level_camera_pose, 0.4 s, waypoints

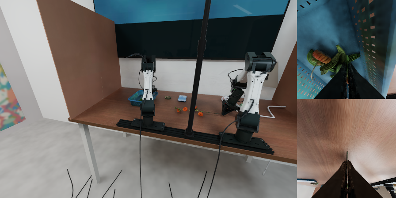R 553 438 778, -31 95 4, -16 -1 -99, 1. L 5 423 1041, -1 100 -5, 77 -2 -64, 7. Camera 459, 0 38 92, 100 0 0
R638610445469595504484499401001 L501606510499600495577498436007

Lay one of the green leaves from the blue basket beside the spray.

R638610445469595504484499401000 L500590512501600499585499447003
